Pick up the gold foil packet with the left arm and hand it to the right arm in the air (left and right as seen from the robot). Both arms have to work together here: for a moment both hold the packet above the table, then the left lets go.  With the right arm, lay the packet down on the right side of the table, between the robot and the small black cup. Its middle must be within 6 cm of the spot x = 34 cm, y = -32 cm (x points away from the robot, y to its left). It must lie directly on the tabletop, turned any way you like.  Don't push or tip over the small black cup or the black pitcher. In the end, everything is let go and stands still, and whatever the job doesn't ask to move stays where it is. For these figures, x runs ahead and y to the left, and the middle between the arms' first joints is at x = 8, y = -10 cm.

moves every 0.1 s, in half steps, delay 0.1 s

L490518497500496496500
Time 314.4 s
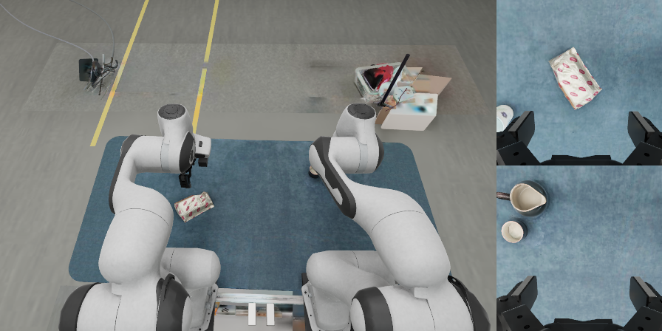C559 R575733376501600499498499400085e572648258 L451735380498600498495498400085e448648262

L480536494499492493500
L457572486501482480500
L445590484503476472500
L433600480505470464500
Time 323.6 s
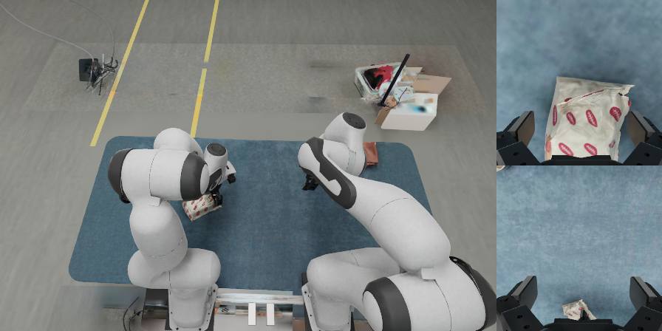C559 R550741378473596500497500400085e578646264 L461804391484598491549500413085e452648333

L497512501
L496506503
hold
hold
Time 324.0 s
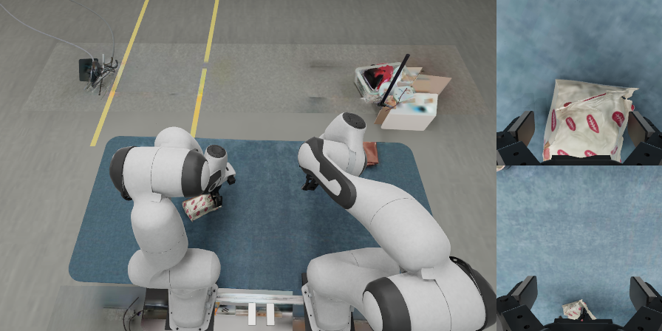C559 R550741378473596500497500400085e578646264 L461806391484598492549500413085e452649335

hold
hold
L500500500500500500460
L500500500500500500460
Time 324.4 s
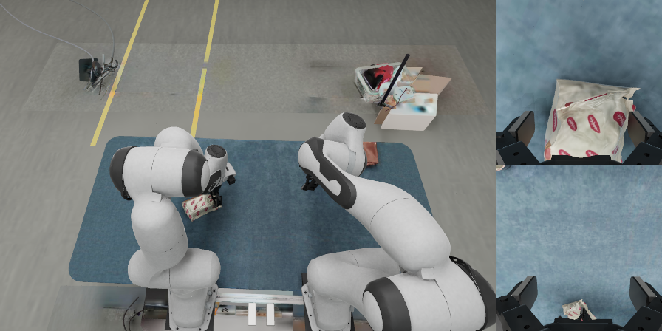C559 R550741378473596500497500400085e578646264 L460806391484598491549501413082e452649335

L500500500500500500460
L500500500500500500460
L500500500500500500460
L500500500500500500460
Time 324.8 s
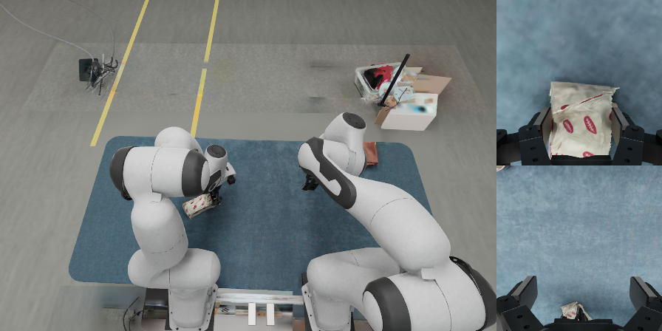C559 R550741378473596500497500400085e578646264 L461806391484598492548501413045e452649335

L500500500500500500460
L500500500500500500460
L500500500500500500460
hold
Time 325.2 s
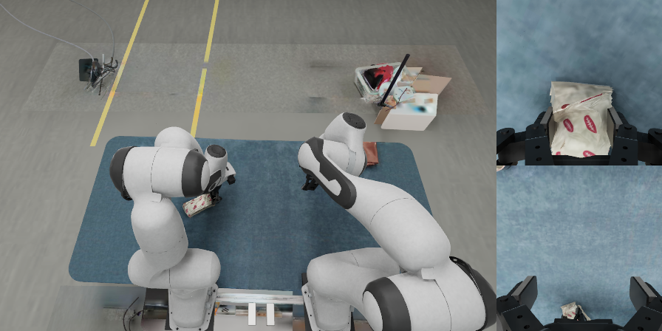C559 R550741378473596500497500400085e578646264 L461806391484598492548501413045e452648334

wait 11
L501486498500496500490
L503470499500492500490
L506448501500474500490
L509436500501456498490
L513440500499446497490
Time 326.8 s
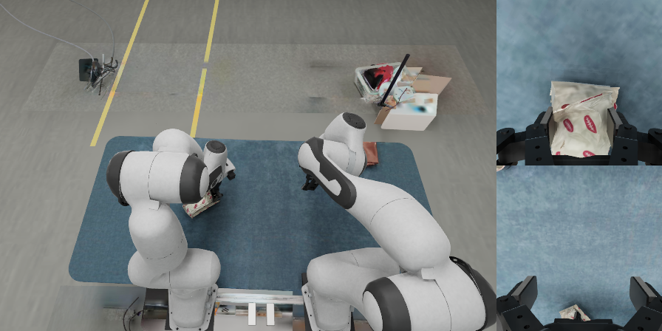C559 R550741378473596500497500400085e578646264 L461798391485598489564501423045e452646328

L518446500498444499490
L523454503498444499490
L525456504500444500490
L525462504500444500490
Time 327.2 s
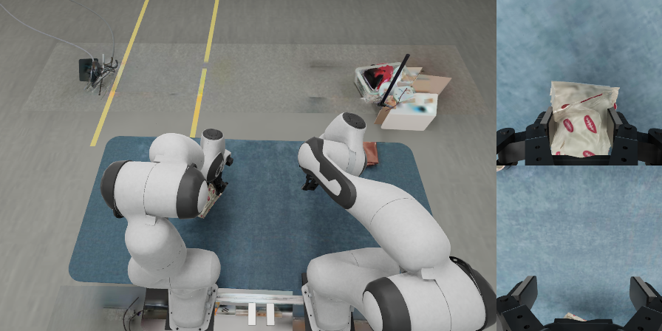C559 R550741378473596500497500400085e578646264 L465788392492598485590501457045e453643320

L527464505500444500490
L532468508501444498490
L533468506501444498490
L534472504500444500490
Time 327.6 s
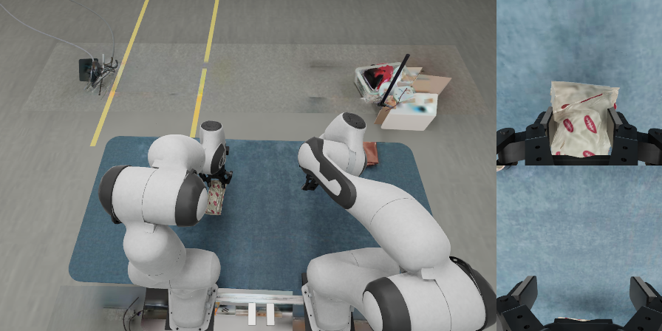C559 R550741378473596500497500400085e578646264 L471781394499599483600501498045e453642317

L535474507500444500490
R492502502 L538476509500444500490
R483504507499502502500 L538476509501444498490
R461510518501510507500 L539480507501444498490
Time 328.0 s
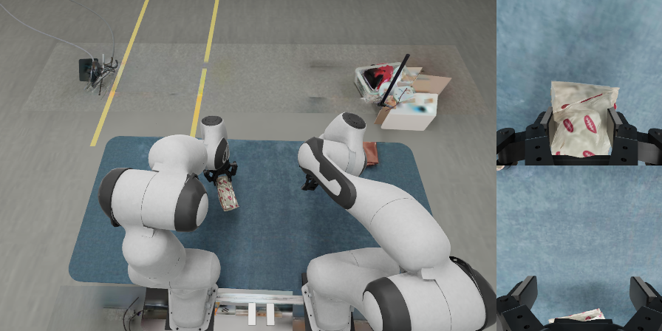C559 R549741379473596500496499400085e578645265 L478777396505599484592501539045e453642314

R446516525501516512500 L541482508501444498490
R437530530502522517500 L544486510500444500490
R435540529503526520500 L549486515500444500490
R442554528506528519500 L551488516501446498490
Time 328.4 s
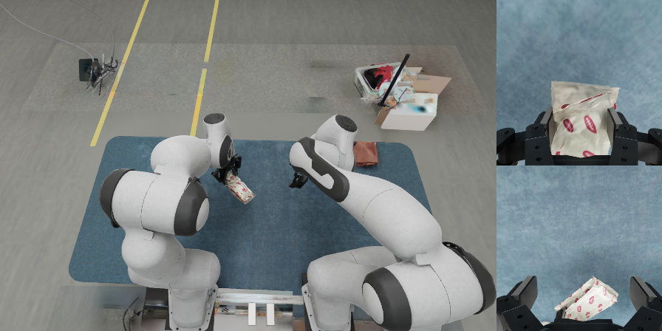C559 R538746384463593506481499402085e578643271 L486774398511599488567501574045e454642313

R445558523506526519500 L549492515503450499490
R448564522507524517500 L544496512501460498490
R452566522506520514500 L542496511500468500490
R460564520505512507500 L530498512500480500490
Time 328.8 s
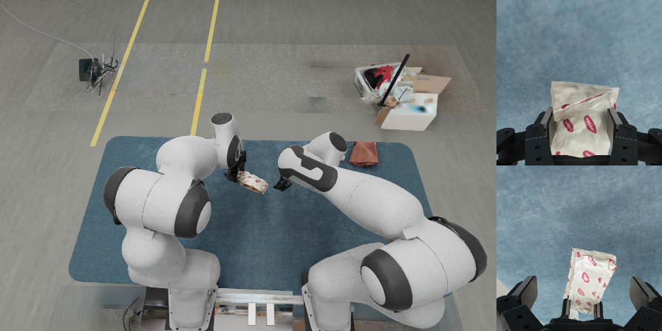C559 R527758388454587517464499407085e577641283 L495772401515599492541501591045e456642314

R466558518 L520498509502488501490
R471544516 L510500503501494498490
R476538515
R485528510
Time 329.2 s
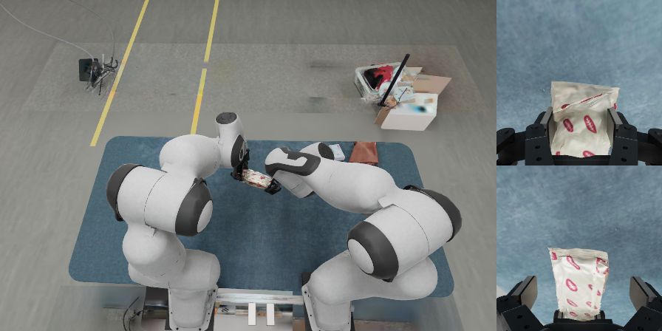C559 R521768391454587518463500407085e573640296 L498772402515599493536501593045e456642315

R490522506
R493516505
R493514505
R498510504
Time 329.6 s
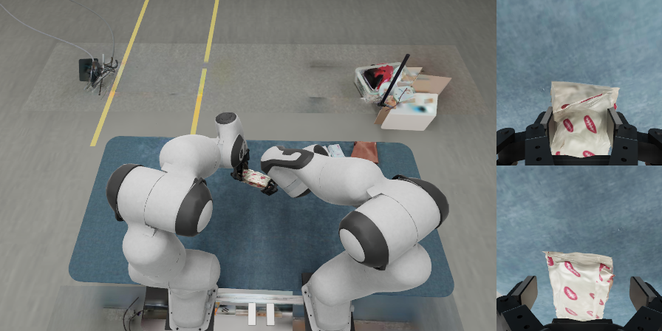C559 R519771392453587518463500407085e570640300 L498772402516599494536500593045e456642315

R501506503
hold
hold
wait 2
R501502503500500500460
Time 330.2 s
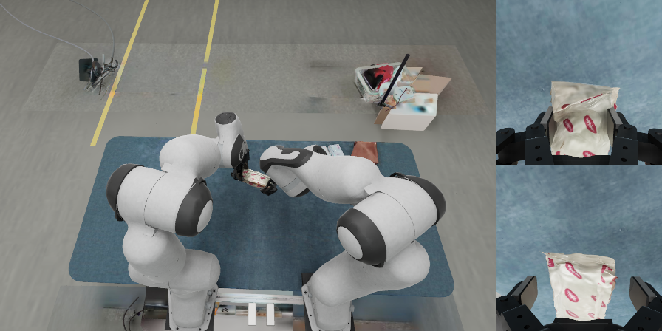C559 R519772392453586519463500407085e569641302 L498772402516599494536500593045e456642315

R501504507500500500460
R501502507500500500460
R501502503500500500460
R500500500500500500460
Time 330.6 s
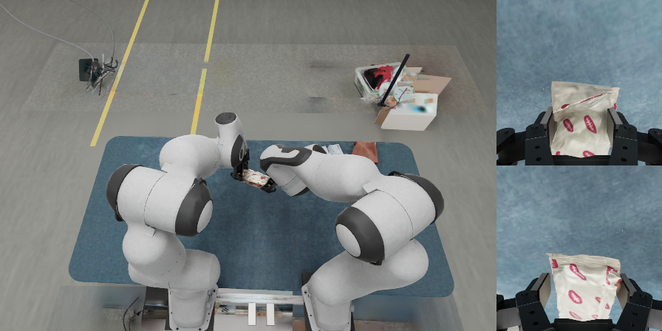C559 R519772393453587519463500407051e569641302 L498772402516599494536500593045e456642315

R501500498500500500460
R501502498498500499460
R501502498498500499460
R501502498498500499460
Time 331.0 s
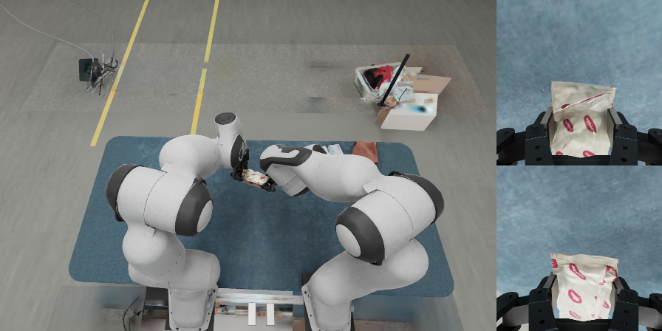C559 R519772393454587518463500407044e569641302 L497773402516599494536500593045e456642315

hold
hold
L503498499500500500540
L503498499500500500540
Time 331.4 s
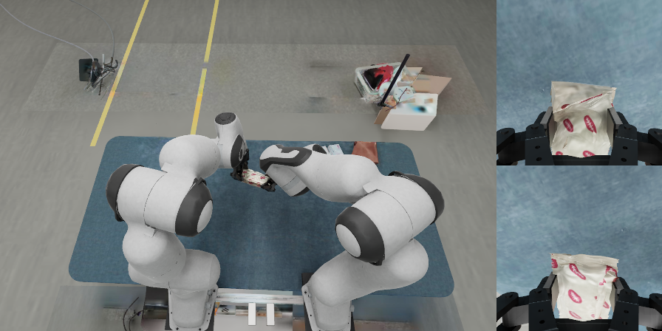C559 R519772393454587518463500407044e569641302 L498772402516599494536500593045e456642315

L502498501500500500540
L499500502500498500533
L486484504499498502524
L481464506499498502515
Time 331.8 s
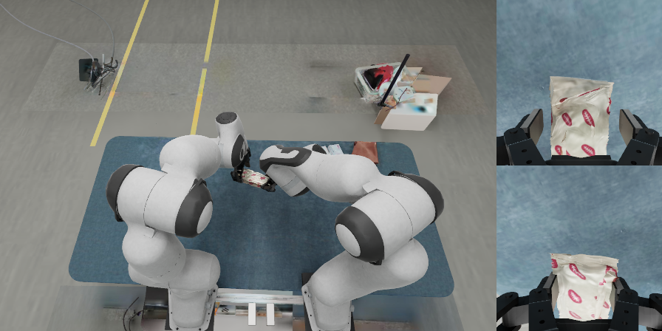C559 R519772393454587518463500407044e569641302 L498771402516599493537500593079e456642313

R520500492 L448438520502500501506
R540500480 L420430530
R580504456502492501490 L410444533
R602504441501486503490 L426458528
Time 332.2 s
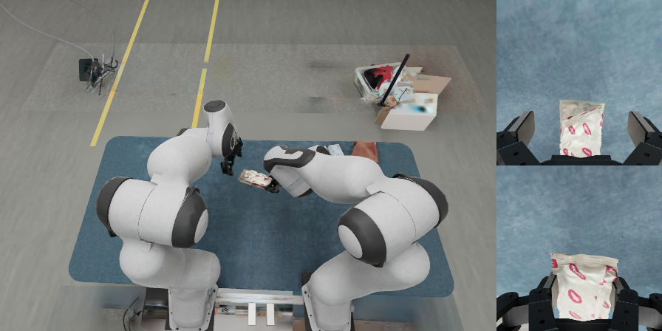C559 R527773389454587518465500406044e572640298 L485758407516599494537499593085e454641307

R616514435499478502490 L456478519
R614518439500470500490 L468484513
R611528441500466500490 L484494505
R609534440499466502490 L492500502
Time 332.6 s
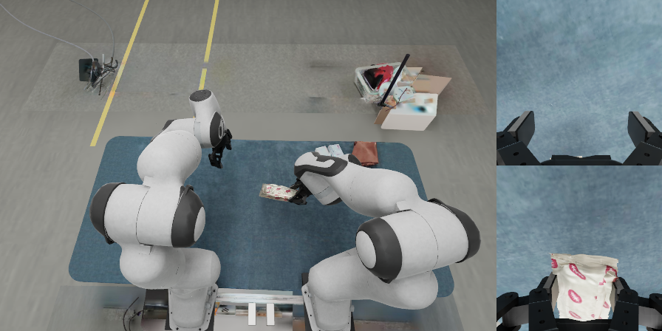C559 R550777376451587508484500401044e579640291 L480753409516599494537500593085e452641306

R605546443499466502490 L493504501
R602558445499466502490 L493504501
R587572456500470500490 L493504501
R575578465500476500490 L495504502
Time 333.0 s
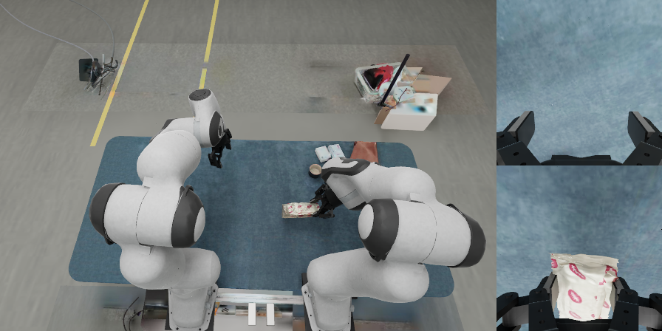C559 R571789364450587496507499400044e580641299 L480753409516599494537500593085e452641306

R545572479500486500490 L495504502
R526566489500494500490 L495502502
R510544498 L495502502
R504532500 L495502502
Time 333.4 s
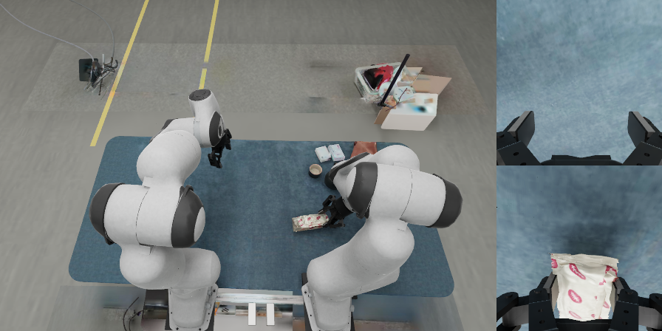C559 R578802361451587492514498401044e579644317 L479753409516599494537500593085e452641306

R501522503 L495502502
R501522503 L496502503
R501516503 L496502503
R501506503
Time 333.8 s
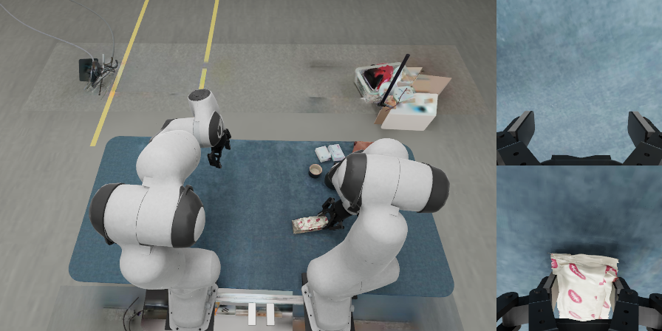C559 R578806361451587492514499401044e578646324 L479753409515599494537500593085e452641306

hold
hold
hold
R500500500502500501540
R500502500502500501540
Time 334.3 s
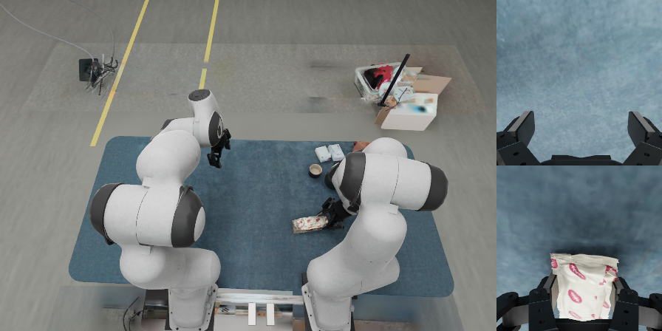C559 R578806361451587493514500401044e578646325 L479754409515599494537500593085e452641306

R498502499500500500540
R498502499500500500532
R500500500500500500523
R500500500500500500514
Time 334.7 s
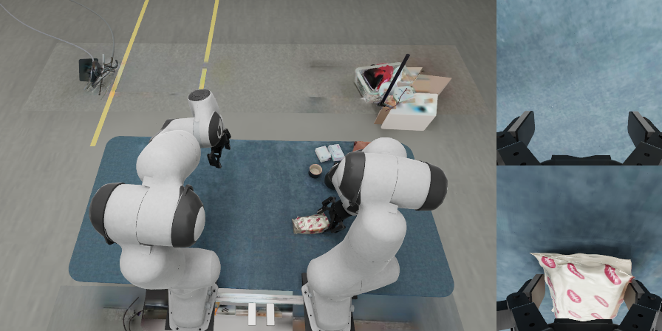C559 R578806361450587493514500401080e578647325 L479754409515599494537500593085e452641306

hold
hold
R509482500
R517462502
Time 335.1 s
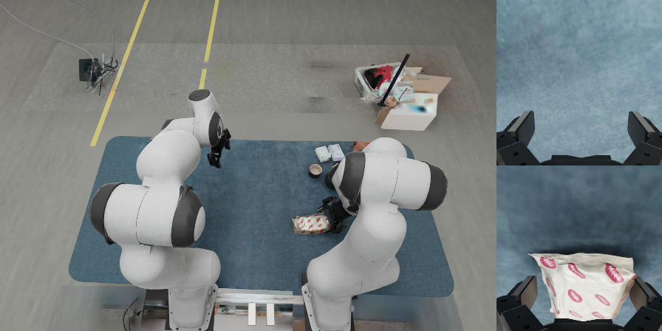C559 R579806361451587493515500401085e579645320 L479754409515599494537500593085e452641306

R529418504
R533392502
R529396497
R521416495
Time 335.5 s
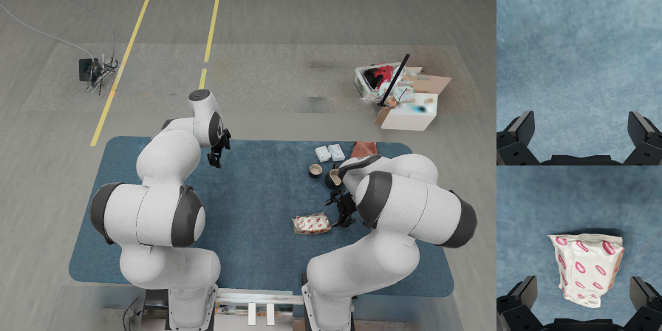C559 R585787363450586494514501401085e583641302 L479754409515599494537500593085e452641306

R512452495
R509466500
R505484498
R501494498
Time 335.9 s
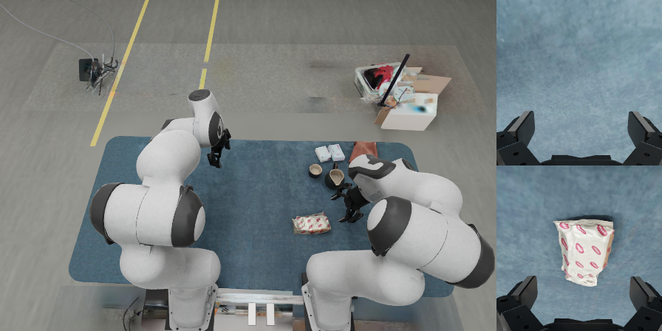C559 R587779363450587493514500401085e584641290 L479754409515599494537500593085e452641306

hold
hold
hold
hold
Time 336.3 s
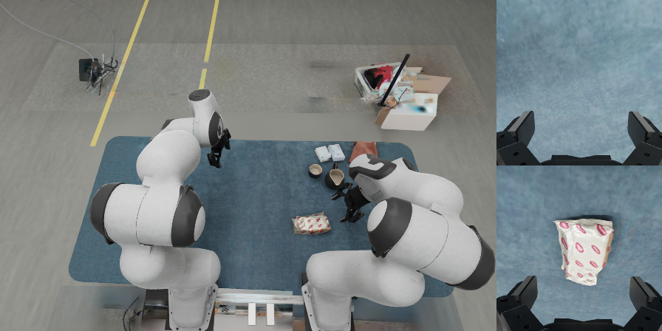C559 R587779363450587493514500401085e584641289 L479754409515599494537500593085e452641306

hold
hold
hold
hold
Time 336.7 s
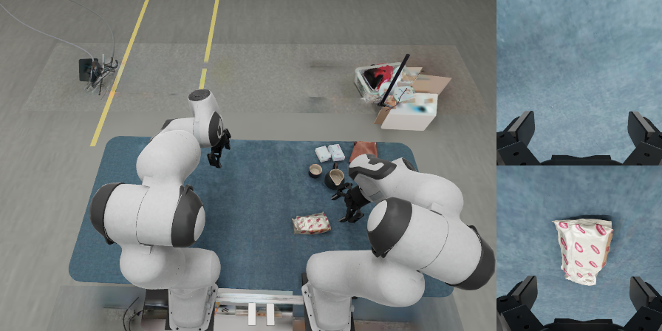C559 R587779362450587493514500401085e584641289 L479754409515599494537500593085e452641306

hold
hold
hold
hold
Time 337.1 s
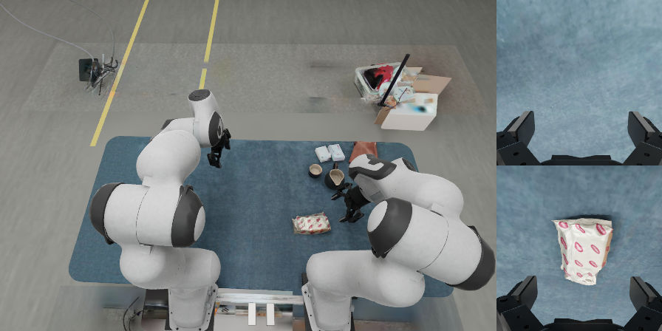C559 R587779362450587493514500401085e584641289 L479754409515599494537500593085e452641306

done
